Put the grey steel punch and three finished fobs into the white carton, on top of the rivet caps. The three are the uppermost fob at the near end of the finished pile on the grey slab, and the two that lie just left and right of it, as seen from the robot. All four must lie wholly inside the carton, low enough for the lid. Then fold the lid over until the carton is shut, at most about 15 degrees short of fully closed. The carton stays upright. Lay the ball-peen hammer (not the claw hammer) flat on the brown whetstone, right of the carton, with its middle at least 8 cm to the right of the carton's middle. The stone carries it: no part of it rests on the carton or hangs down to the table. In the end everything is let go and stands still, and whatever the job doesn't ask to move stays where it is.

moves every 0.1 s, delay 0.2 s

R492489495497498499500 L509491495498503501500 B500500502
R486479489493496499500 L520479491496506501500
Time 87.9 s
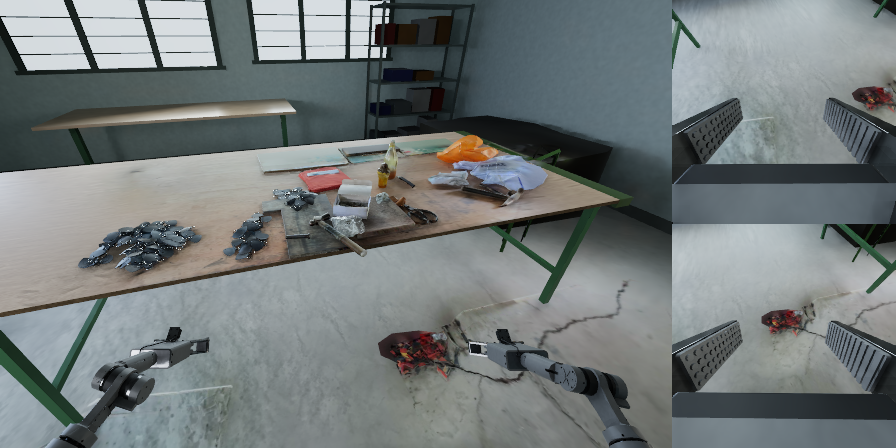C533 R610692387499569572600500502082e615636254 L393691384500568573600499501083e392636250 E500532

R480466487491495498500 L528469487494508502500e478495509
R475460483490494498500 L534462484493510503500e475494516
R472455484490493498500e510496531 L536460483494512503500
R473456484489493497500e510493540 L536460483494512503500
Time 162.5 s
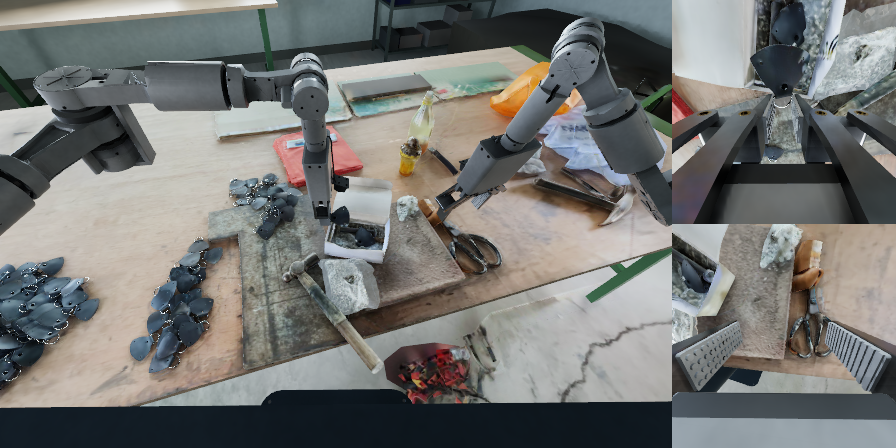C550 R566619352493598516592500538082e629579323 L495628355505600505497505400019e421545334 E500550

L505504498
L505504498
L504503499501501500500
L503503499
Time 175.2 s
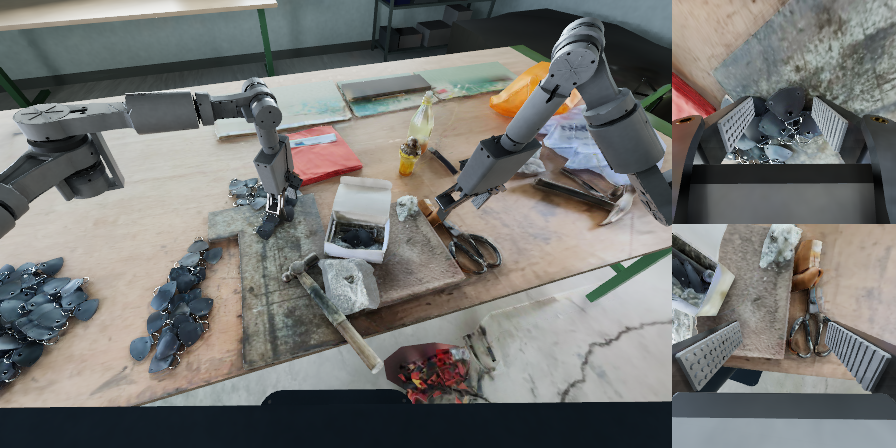C550 R566619352493598516592500538082e629579323 L468645380503600509469510405064e404557334 E500550

L500505500500501500500
L500503500
L500503501
L500504501
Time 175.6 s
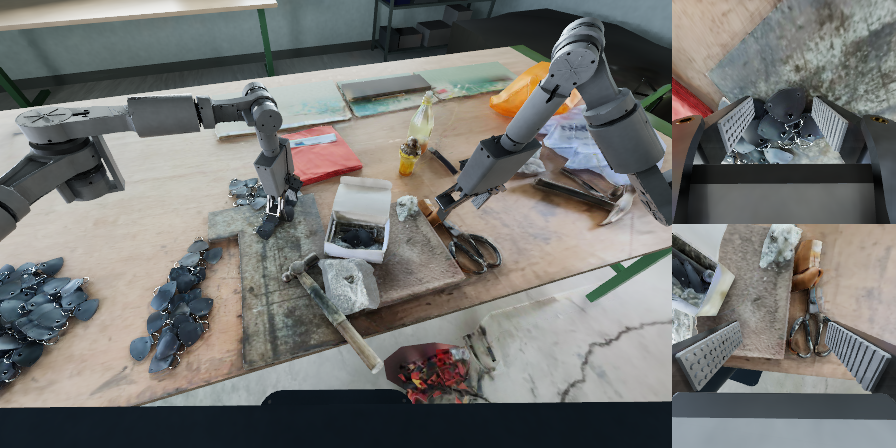C550 R566619352493598516592500538082e629579323 L468646380503600509468509406064e404558334 E500550

L500505500
L500505500
L500503500
L500503500
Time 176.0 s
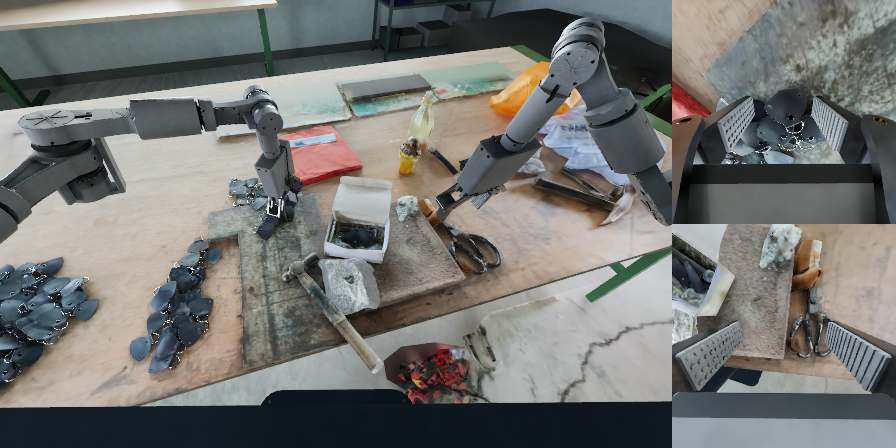C550 R566619352493598516592500538082e629579323 L468648380504600509468510406064e404558333 E500550

L500504500
L500505500
L500504500
L501503500
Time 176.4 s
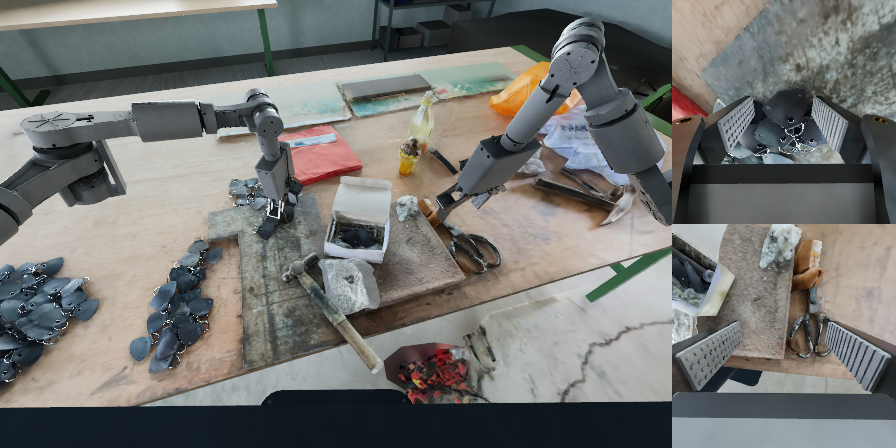C550 R566619352493598516592500538082e629579323 L468649380504600509468510406064e404559333 E500550

L500503500
L500503500
L500503500
L500503500
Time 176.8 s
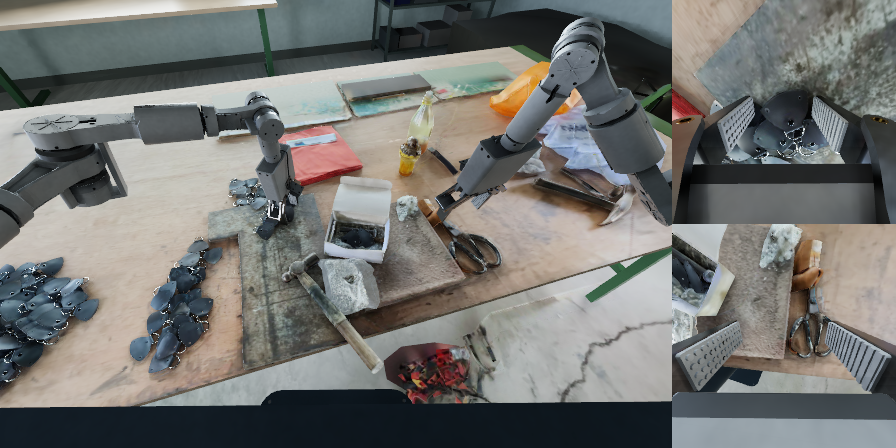C550 R566619352493598516592500538082e629579323 L468651380503600509468509406064e404560333 E500550

L500503500
L500500500
L500500500
hold
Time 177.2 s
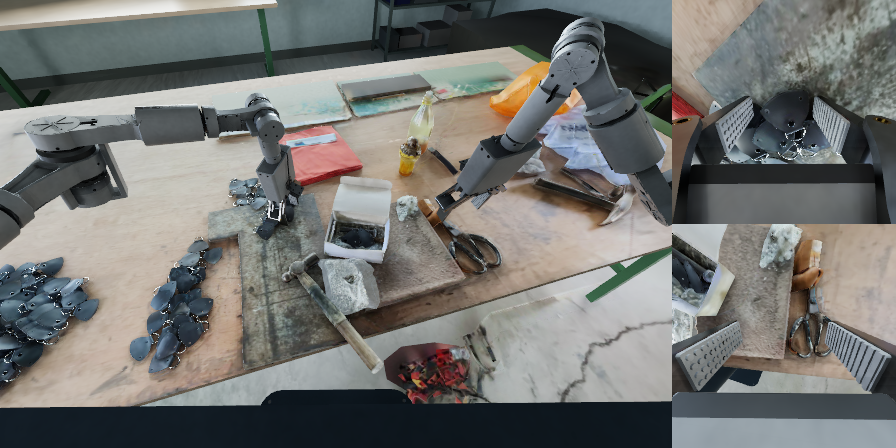C550 R566619352493598516592500538082e629579323 L468651380504600509468510406066e405560333 E500550

L500500500
L500499500
hold
L500498500
L500497500
L500498500500500500495
L501499500500500500495
L500500500500500500493
L500500500500500500493
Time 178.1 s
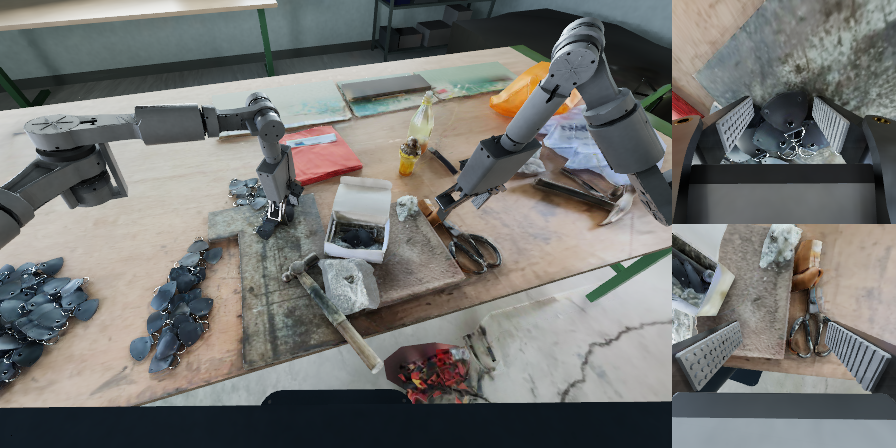C550 R566619352493598516592500538082e629579323 L468650380503600509468510406061e405560333 E500550

L500500500500500500493
L500500501500500500493
L501500500500500500493
L501500500500500500495
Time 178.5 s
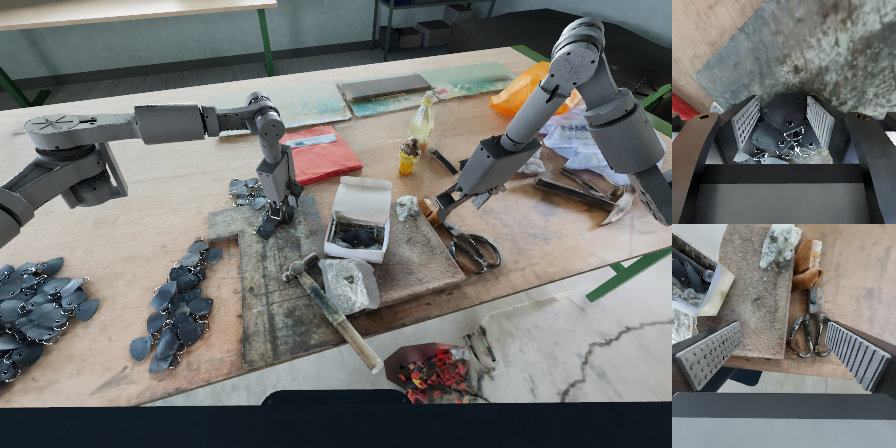C550 R566619352493598516592500538082e629579323 L468650379503600508468509406052e405560333 E500550

L500500500500500500493
L500501500500500500495
L500501500500500500495
L501487499500500500507
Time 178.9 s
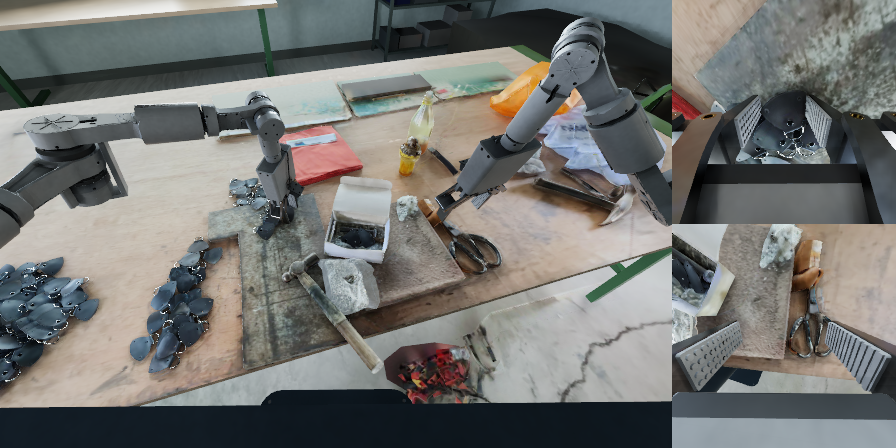C550 R566619352493598516592500538082e629579323 L468650380503600509468509406050e405559333 E500550

L503474499
L518469492500499499500
L531469485501498499500
L538470481501498499500
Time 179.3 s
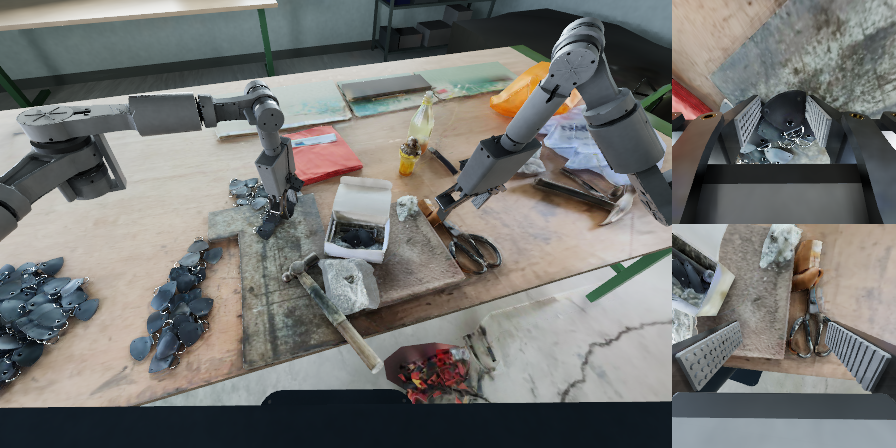C550 R566619352493598516592500538082e629579323 L470642378503600509469509405050e407555334 E500550

L541470479500498498500
L542470478500498498500e529491497
L541470480e532490496
L538474480500499499500
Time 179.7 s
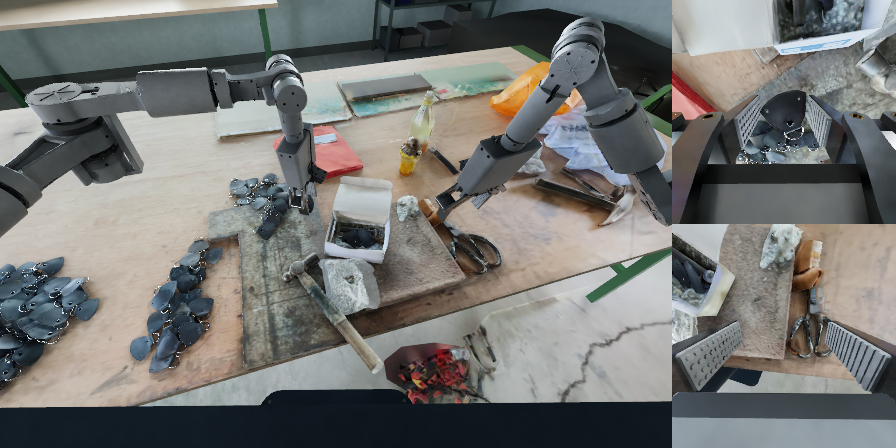C550 R566619352493598516592500538082e629579323 L489627368505599509473510404050e418548334 E500550

L533476483501498499500
L523484488
L515492493
L512496494
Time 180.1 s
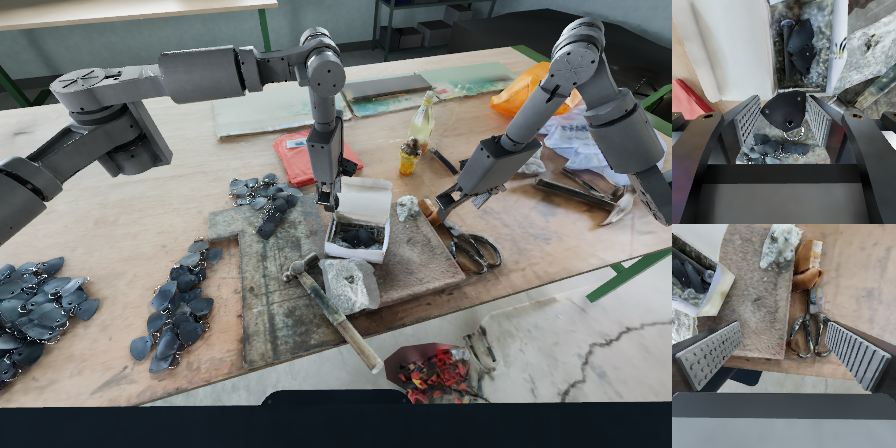C550 R566619352493598516592500538082e629579323 L502619362506599510475511404050e427544332 E500550

L508497496500499499500
L509500495
L511503494500498499500
L512504493500497499500
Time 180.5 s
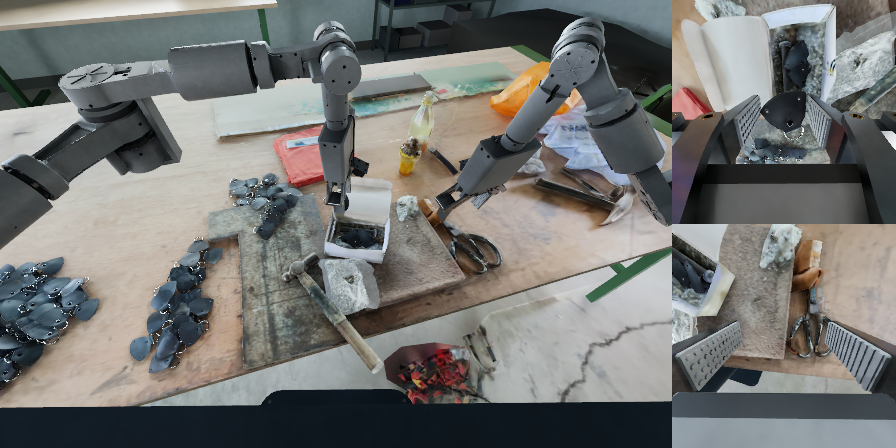C550 R566619352493598516592500538082e629579323 L505618361506599510476511404050e431543331 E500550

L508503495
L507505496500499499500
L508508496501497498500
L508510495500497499500
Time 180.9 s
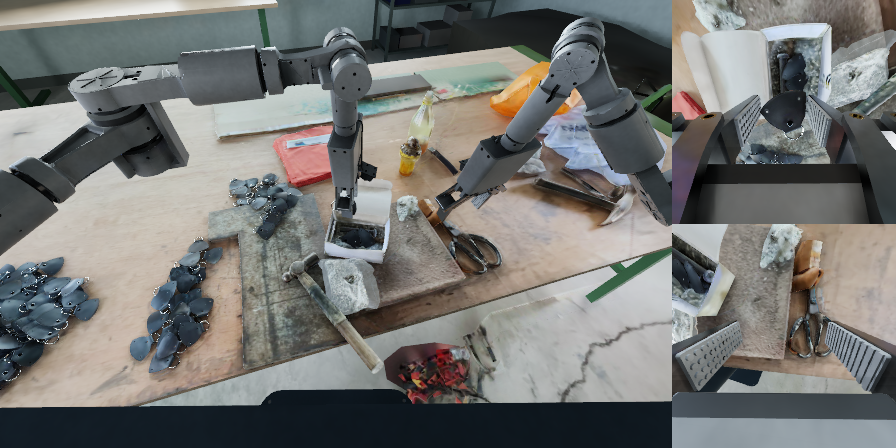C550 R566619352493598516592500538082e629579323 L510620358508599511480512403050e434544330 E500550

L506507496
L506507496500498499500
L507509496
L506509496500498499500e503499499
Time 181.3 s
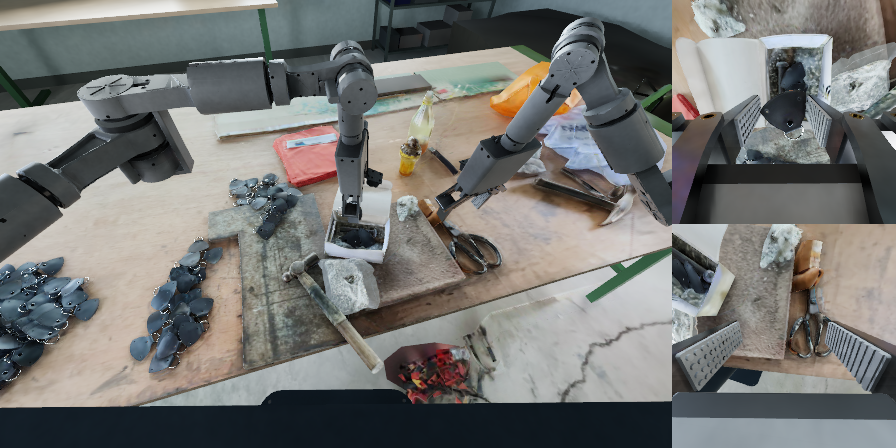C550 R566619352493598516592500538082e629579323 L512623357509599511484512402050e435546329 E500550

L506508497e502497499
L505507498501499500500
L505506497501498499500
L505506497
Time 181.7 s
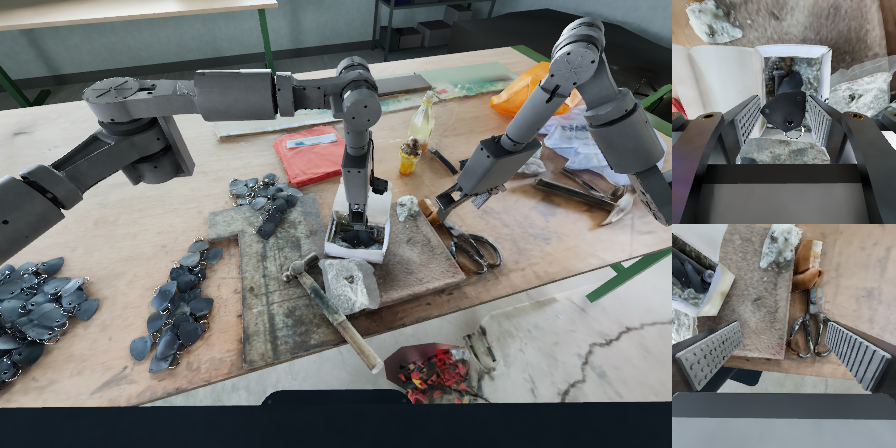C550 R566619352493598516592500538082e629579323 L515626355510599512486513402050e436546329 E500550

L504506498
L503505498500499500500
L503504498500498499500
L503504498
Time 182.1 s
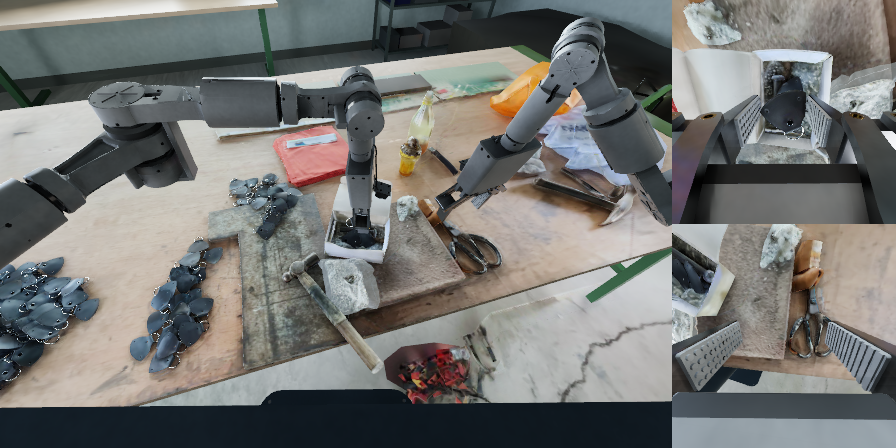C550 R566619352493598516592500538082e629579323 L517628354511599512488513402050e437547328 E500550

L503504498e502495500
L503504499e502493500
L501503500500499500500
L502503499
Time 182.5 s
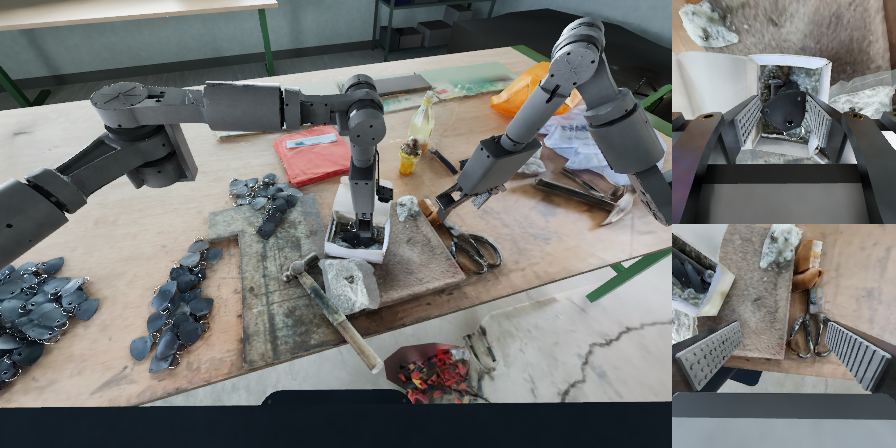C550 R566619352493598516592500538082e629579323 L518630353511599512488513402050e438547328 E500550

L503503498
L502503498500499499500
L502503499
L502504499
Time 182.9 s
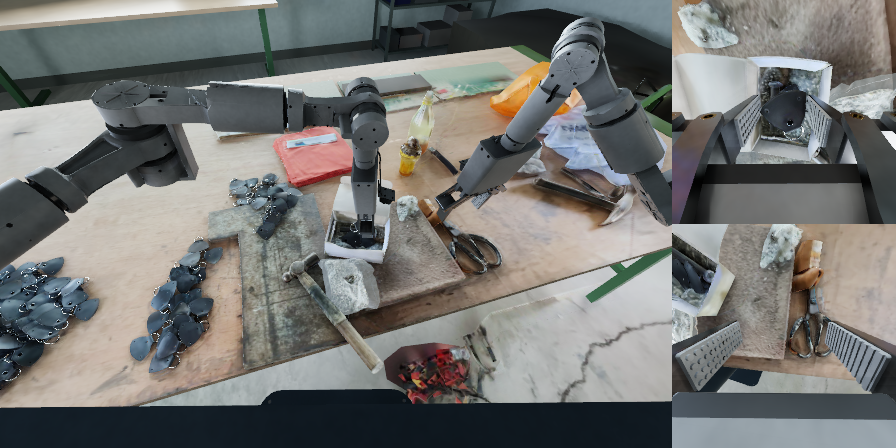C550 R566619352493598516592500538082e629579323 L519631353512599512490513401050e439547328 E500550

L503504498500499500500
L502503498e503494499
L502502499e501492500
hold
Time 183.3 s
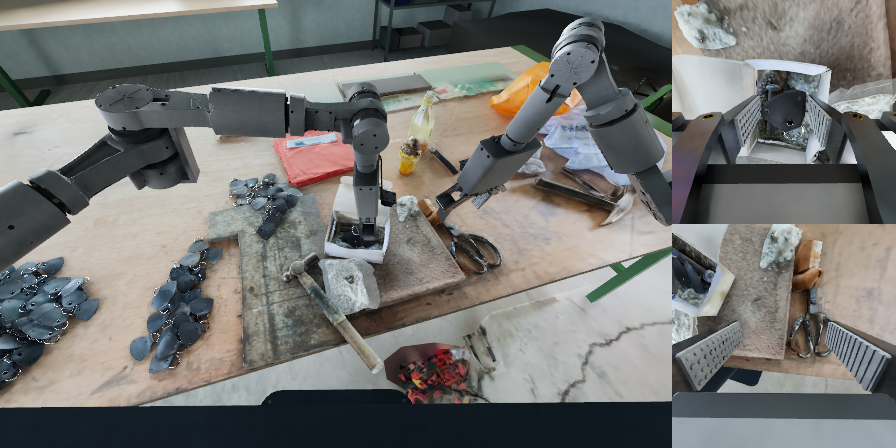C550 R566619352493598516592500538082e629579323 L521633352512599512491513401050e439547328 E500550

hold
hold
hold
L500502500
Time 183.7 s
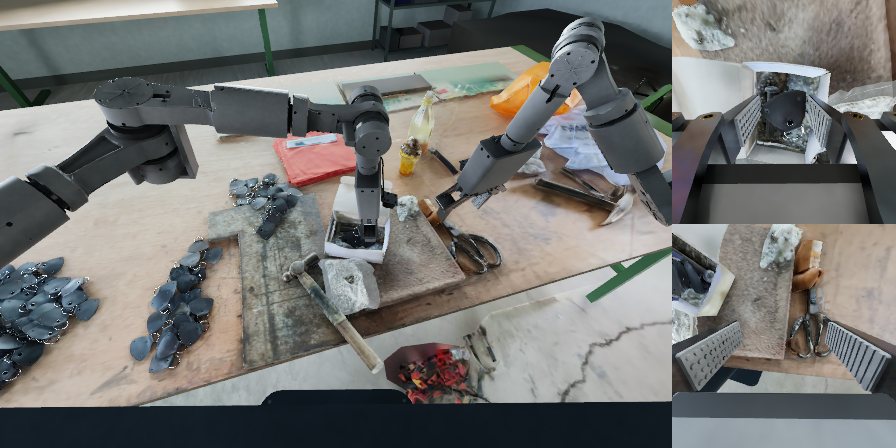C550 R566619352493598516592500538082e629579323 L521633352512599512491513401050e440546327 E500550

L500504501
L500505500
L500504500
L500503500
L500504500
L500504500
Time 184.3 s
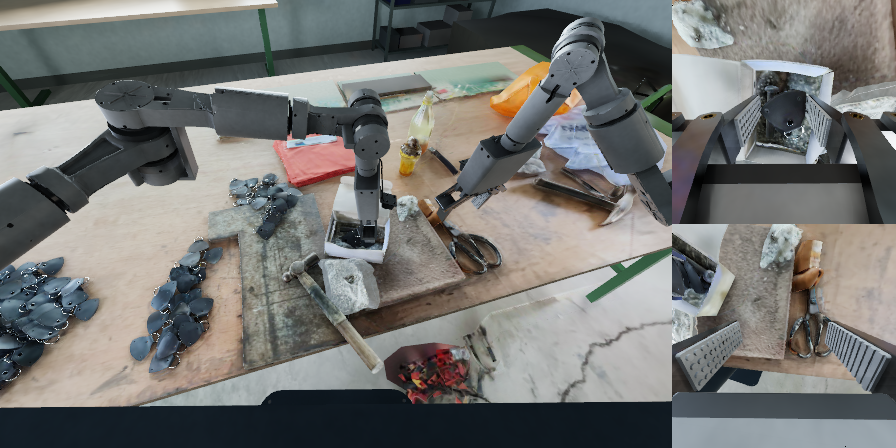C550 R566619352493598516592500538082e629579323 L520634352512599512492513401050e440547327 E500550

L500504500e500495500
L500505500e501495500
L499503502
L499503501
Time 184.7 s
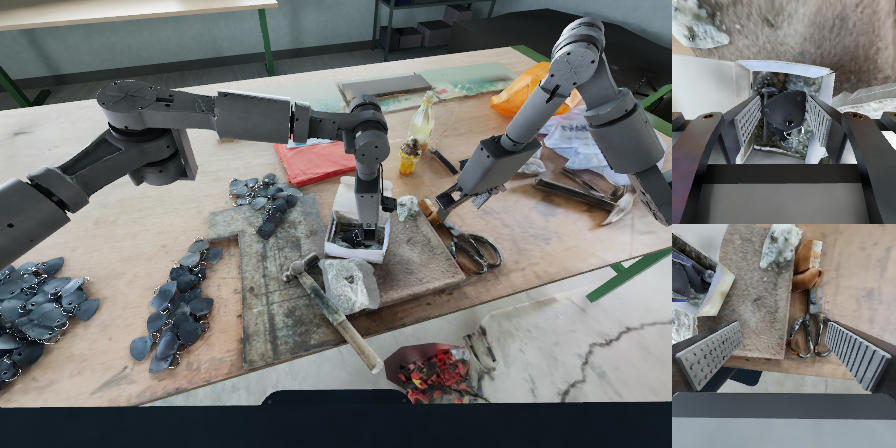C550 R566619352493598516592500538082e629579323 L521636352512599512491513401050e440546327 E500550

L500503500
L500504500
L500505500
L500504500
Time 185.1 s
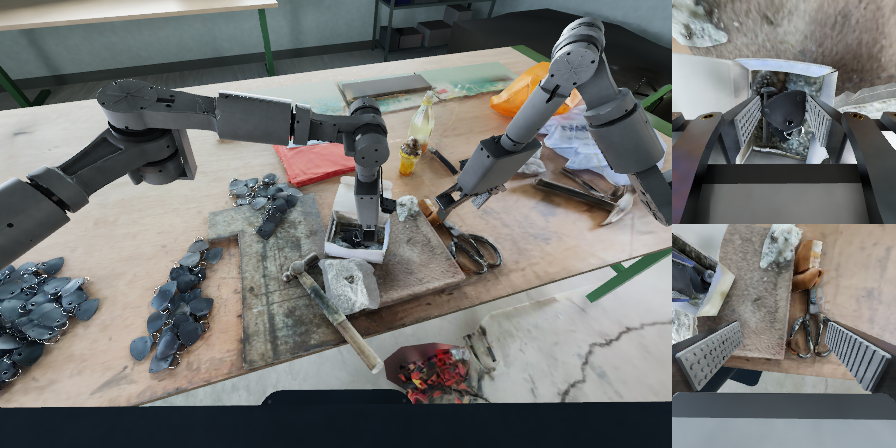C550 R566619352493598516592500538082e629579323 L521637352512599512492513401050e440547327 E500550

L500503500
L500504500
L500505500e501496500
L500504500e501495500
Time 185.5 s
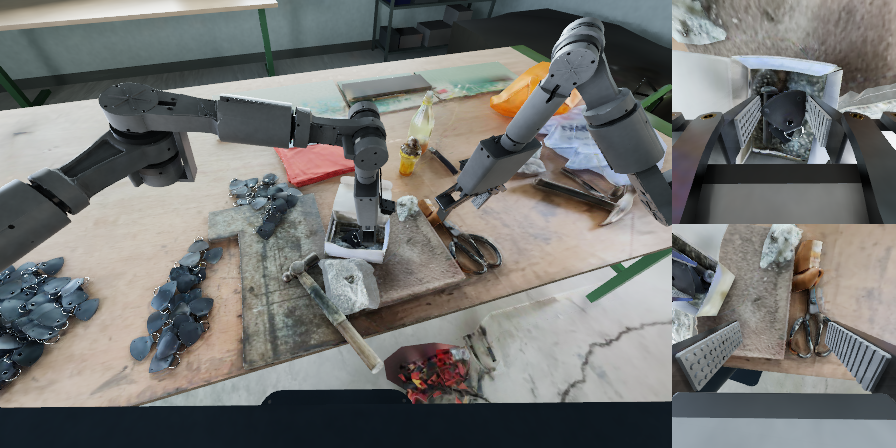C550 R566619352493598516592500538082e629579323 L521639353512599512492513401050e440547327 E500550

L499502501
L500503500
L500504499
L500505500
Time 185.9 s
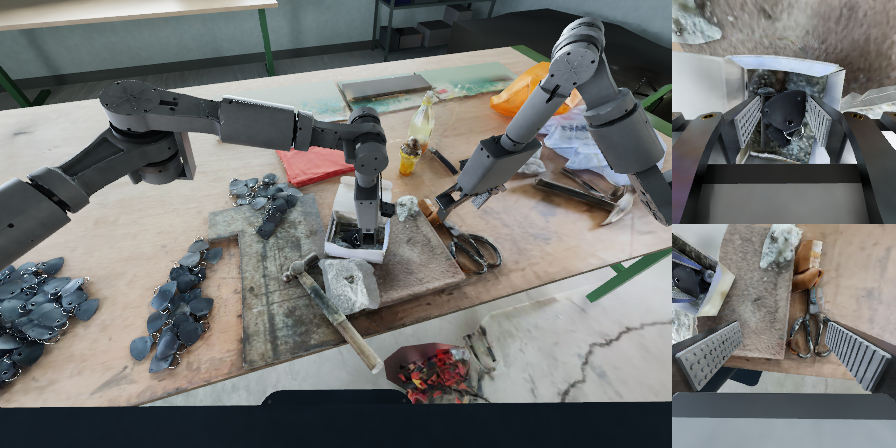C550 R566619352493598516592500538082e629579323 L521641353512598512492513401050e441547327 E500550

L500503500
L500503500
L500504500
L500505500
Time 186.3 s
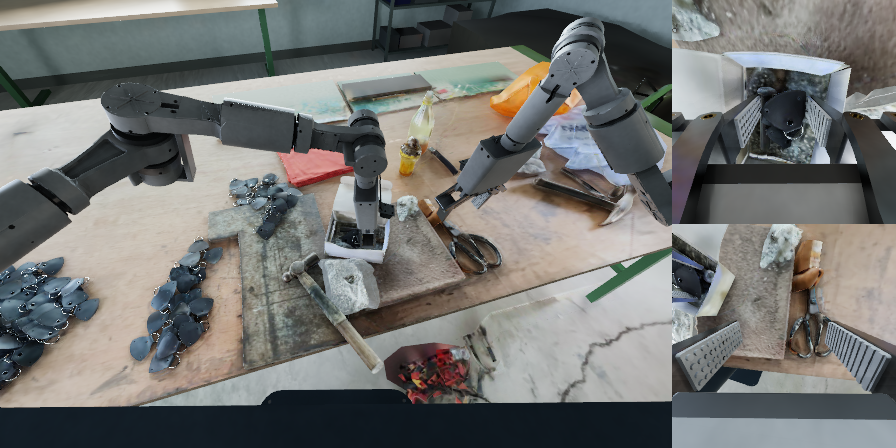C550 R566619352493598516592500538082e629579323 L521642353512598512492513401050e441547327 E500550

L500504500
L500500500
L500500500
hold
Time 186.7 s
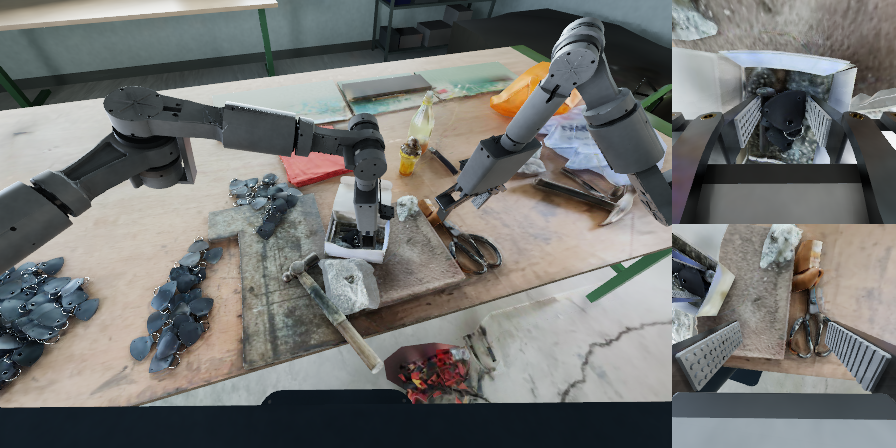C550 R566619352493598516592500538082e629579323 L521643353512598513492514401050e441548327 E500550

hold
L500500500500500500514
L500500500500500500509
L500501500500500500506
hold
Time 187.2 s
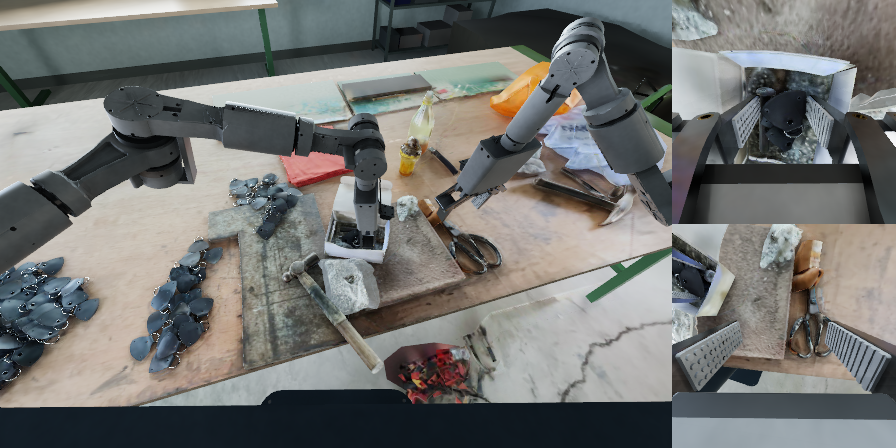C550 R566619352493598516592500538082e629579323 L521643353512598513492514401058e441548327 E500550

hold
hold
L500487500
L500473500
L495467509500500496495
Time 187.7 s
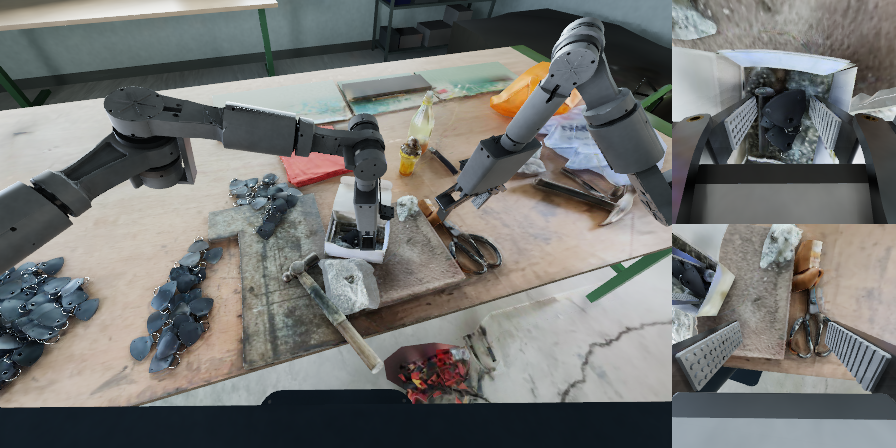C550 R566619352493598516592500538082e629579323 L521642352512599512491513401059e439547328 E500550

L489466519499499492495
L483472524498499491495
L480476529498498490495
L486485521498498492495
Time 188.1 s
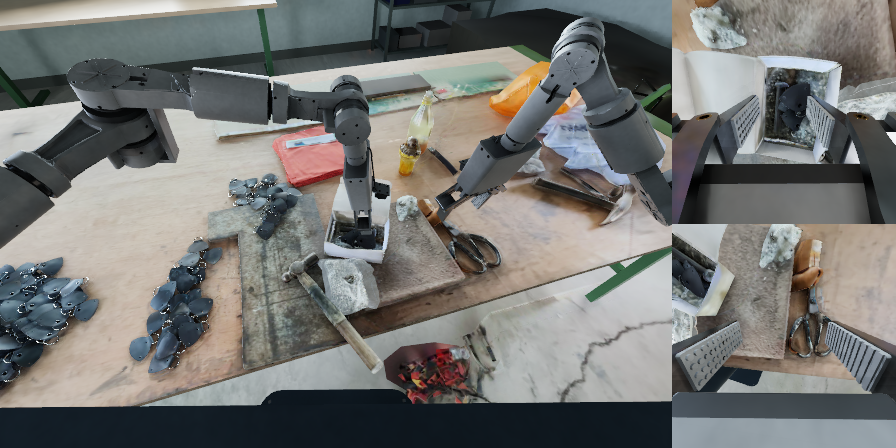C550 R566619352493598516592500538082e629579323 L517628359521597511492513401053e430541331 E500550

L490493514499499495495
L492496510499500496495
L495497507499500497495
L495498508499499496495
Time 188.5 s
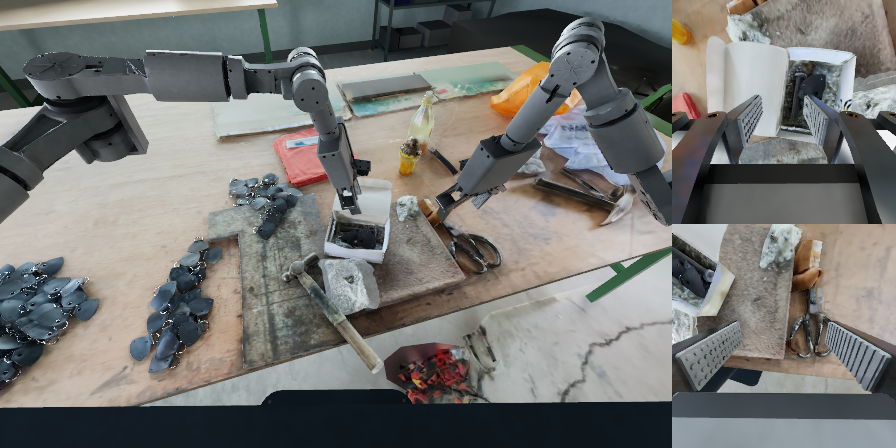C550 R566619352493598516592500538082e629579323 L512623365530595509495512401046e418541334 E500550

L493499510499499494495
L491500510499499494495e480514502
L491501511498499494495e480516501
L493503510498499493495
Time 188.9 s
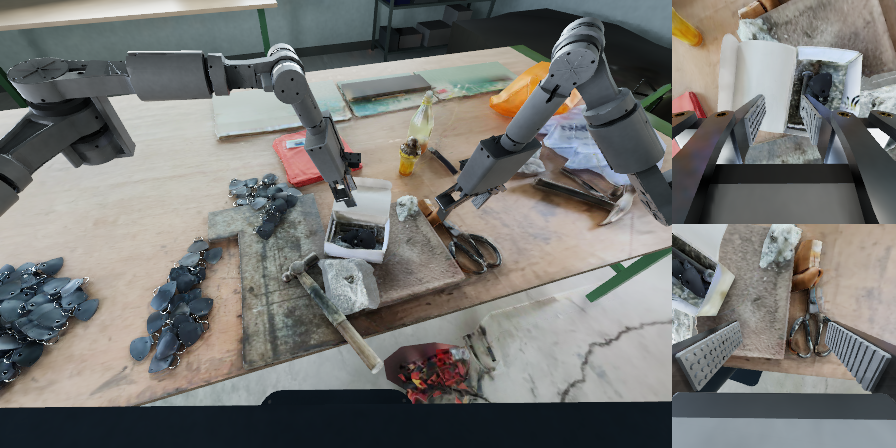C550 R566619352493598516592500538082e629579323 L509622369537592509497511401036e411544335 E500550

L492504511498499492495
L494504507498499495495
L494504507499499495495
L493504510499499493495
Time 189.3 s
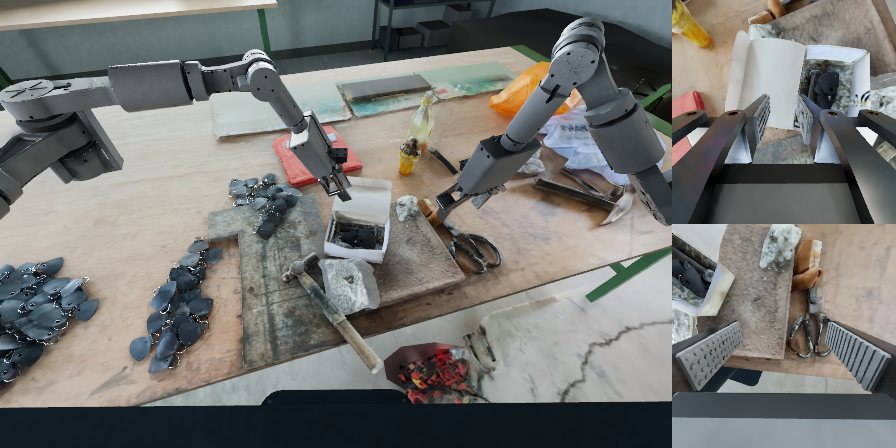C550 R566619352493598516592500538082e629579323 L506623374547588507499508400029e402551335 E500550

L491506511498499493495
L494505507498499495495
L495504507499499495495
L493505509499499494495
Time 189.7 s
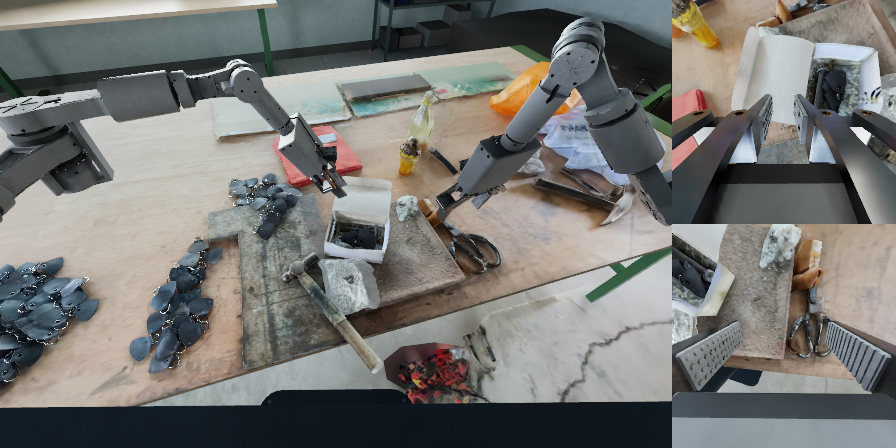C550 R566619352493598516592500538082e629579323 L503625377554584506500506400022e397555334 E500550

L492506510498499493495
L494505507498500495495
L494504507498499495495
L494504510499499493500
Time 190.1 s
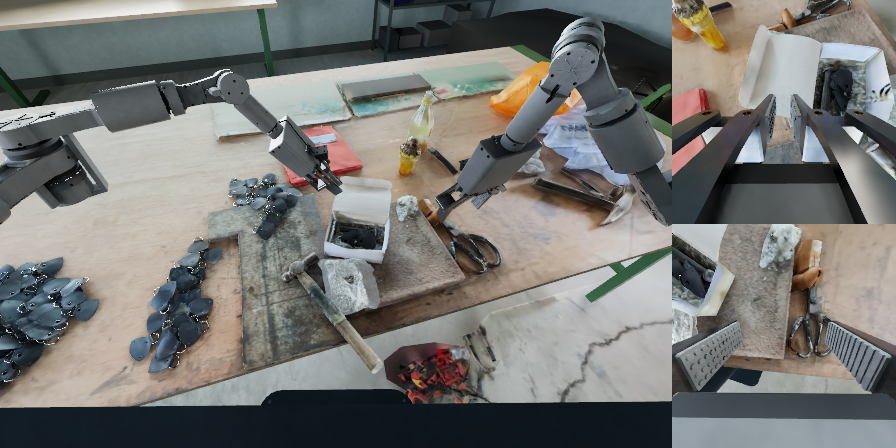C550 R566619352493598516592500538082e629579323 L501627381561579504501505400013e393560332 E500550

L492505511499499493500
L494505507498499495500
L495505507498499495495
L495506507499499494495
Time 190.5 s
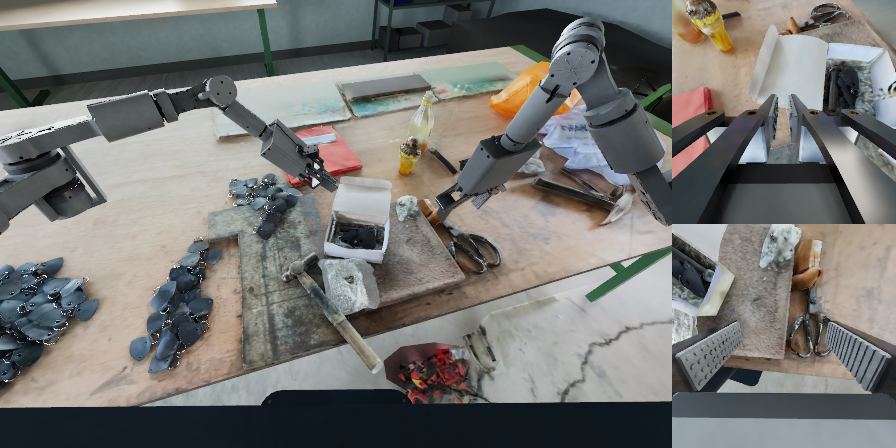C550 R566619352493598516592500538082e629579323 L498628385568573504502503400012e390565331 E500550

L495506507498499494500
L495506506498499494505
L497504505499499497505
L498505503
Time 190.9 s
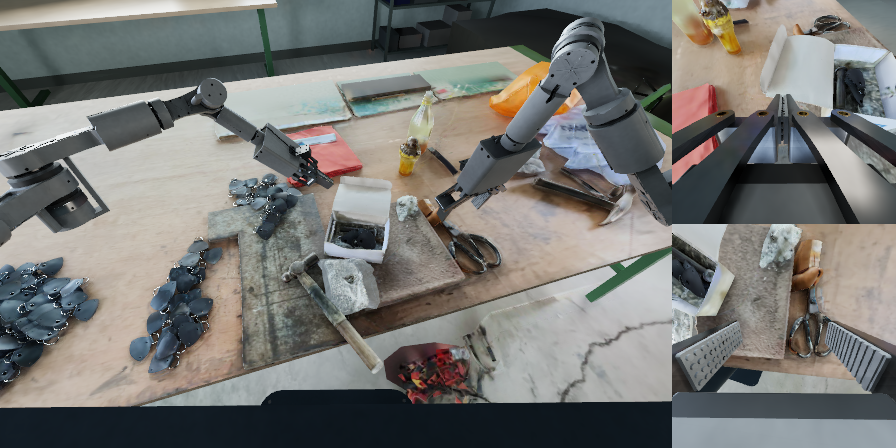C550 R566619352493598516592500538082e629579323 L496630388575566504504501400000e389569329 E500550

L498506502500500499500
L498506502e501509497
L498506502500499499500
L500505502
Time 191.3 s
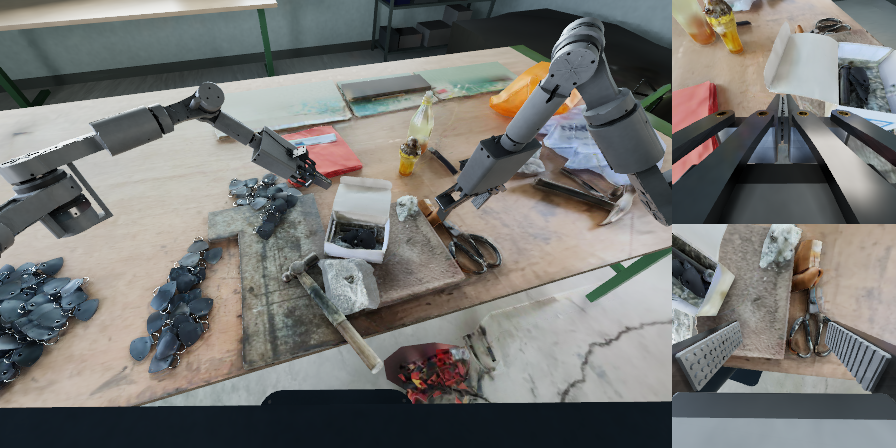C550 R566619352493598516592500538082e629579323 L495632389576565503504501400000e389572328 E500550

L499506501499500499500
L500503501
L500503501
L500504500
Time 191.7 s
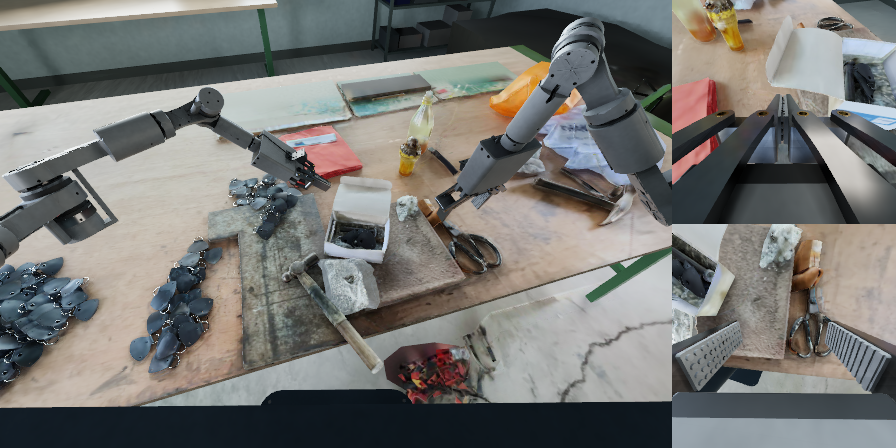C550 R566619352493598516592500538082e629579323 L494634390577564503504500400000e390574327 E500550

L500504500
L500505500
L500505500
L500504500
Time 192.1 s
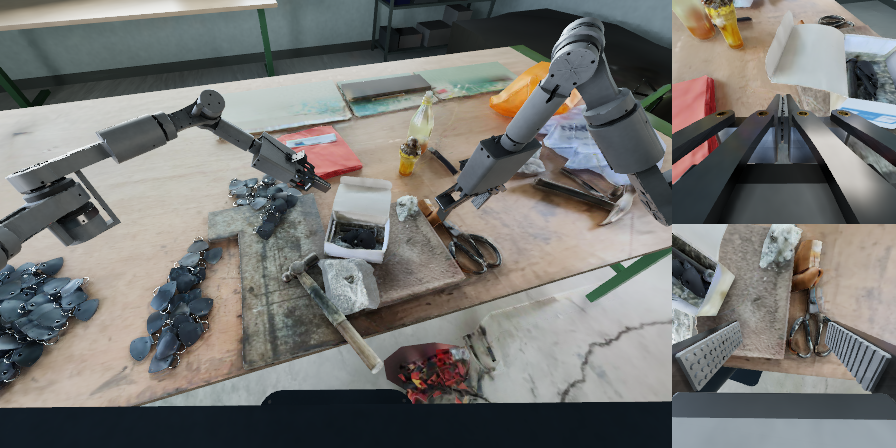C550 R566619352493598516592500538082e629579323 L494636390577564503504500400000e391575327 E500550

L500504500
L500504499
L500505499
L500505500
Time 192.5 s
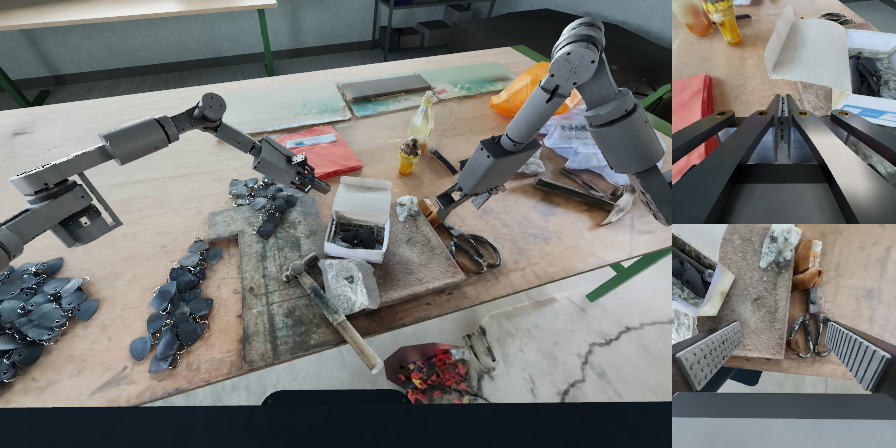C550 R566619352493598516592500538082e629579323 L494638390576564503504500400000e391576327 E500550

L500503500
hold
hold
hold
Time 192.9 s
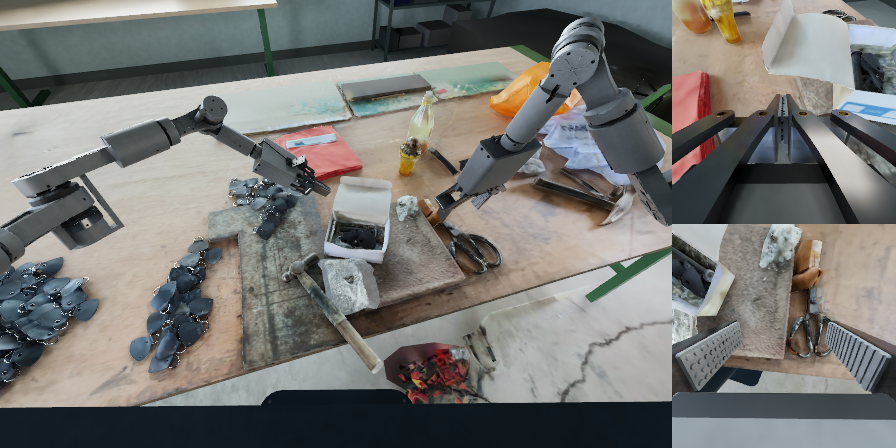C550 R566619352493598516592500538082e629579323 L494639390576564503504500400000e392577327 E500550

hold
L503505500
L506511499
L508512498
L505507498
L507504498
L511504498
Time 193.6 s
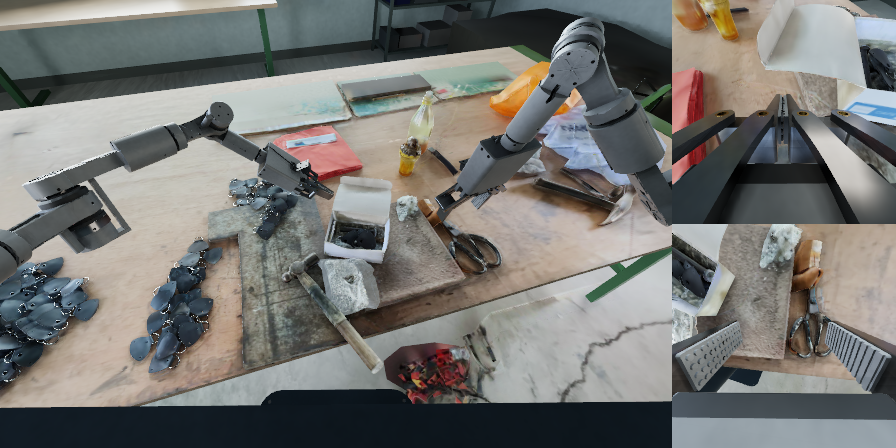C550 R566619352493598516592500538082e629579323 L497642389577564503504500400000e395578326 E500550

L513505497
L509503498
L509500498
L512499498
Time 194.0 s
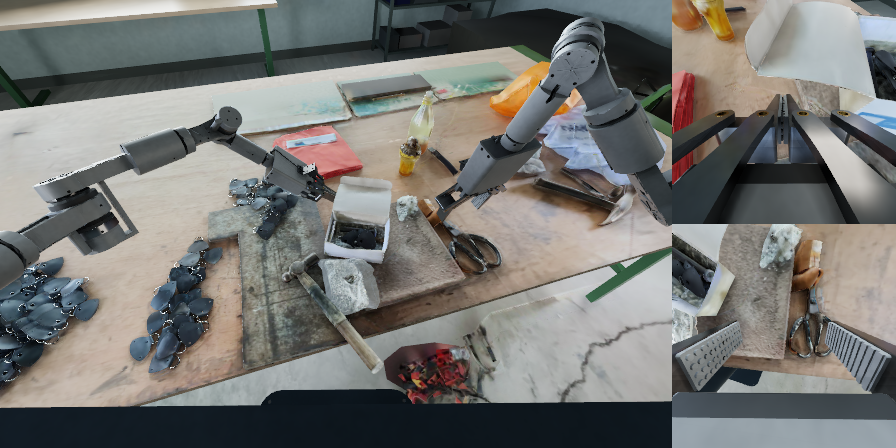C550 R566619352493598516592500538082e629579323 L502644388577564503504500400000e399579326 E500550

L514498498
L509498498
L503485500
L502472503
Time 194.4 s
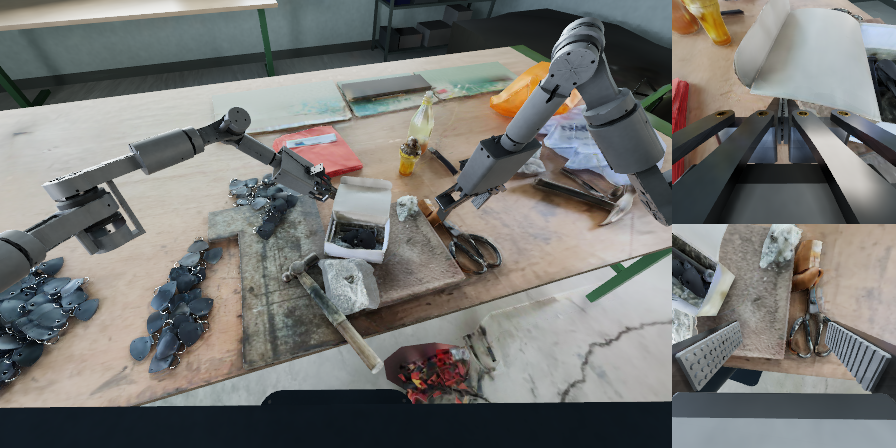C550 R566619352493598516592500538082e629579323 L506643388577564503504500400000e400577327 E500550

L501467501
L499467497
L497469491e482495501
L496471486e479497499
